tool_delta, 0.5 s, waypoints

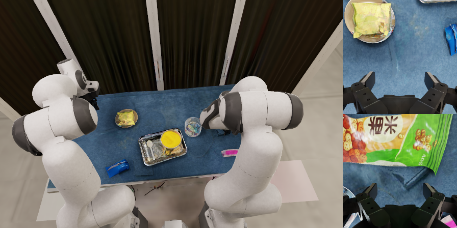R 246 1072 618, 0 100 -1, 88 0 -48, 80. L -448 938 660, 18 95 -24, 12 -26 -96, 85. Camera 1101, -2 82 57, 100 3 0

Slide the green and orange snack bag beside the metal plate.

R505498513500501500501 L500500499500500500500
